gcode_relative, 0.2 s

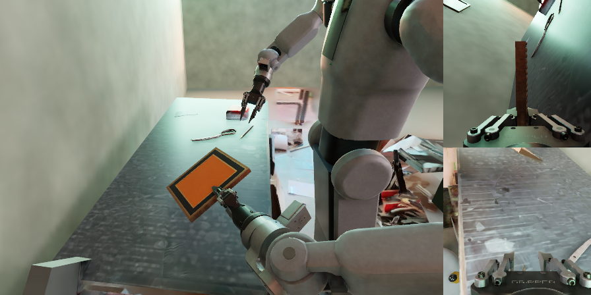R 256 -317 80, 40 68 -62, 90 -40 13, 33. L 371 144 98, 43 -89 -18, -47 -5 -88, 14. Camera 367 689 531, -2 -87 -50, -100 2 0

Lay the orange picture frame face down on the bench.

T1 G91 G1 X-15.3 Y-38.2 Z-27.0 A0.8 B6.5 C-3.6 S32.0
T2 G91 G1 X0.8 Y11.2 Z-15.5 A8.9 B-10.6 C-1.6 S0.0
